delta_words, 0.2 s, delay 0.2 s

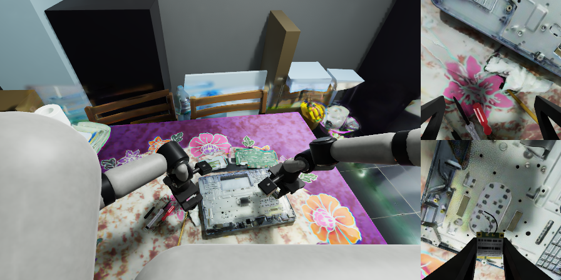R 226 635 361, -14 99 -9, -54 0 84, 26. L -85 633 346, 7 100 6, 62 1 -79, 90. Base. Camera 695, 0 72 69, 100 0 0

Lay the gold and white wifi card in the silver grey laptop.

R down 19 tipnear 1 cw 1 close 10 L right 21 up 2 away 13 tipnear 1 cw 6 tipleft 1 B500500500
